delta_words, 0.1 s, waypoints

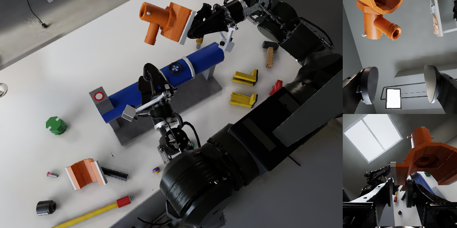R 45 496 422, -85 14 -51, -37 54 75, 23. L -65 535 324, -38 -18 91, -33 94 5, 65. Camera 852, 0 93 37, 100 0 0

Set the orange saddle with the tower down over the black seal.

R left 4 up 7 near 15 tipaway 8 ccw 5 tipright 3 close 13 L right 5 up 10 away 1 tipaway 3 ccw 1 tipright 2 close 1
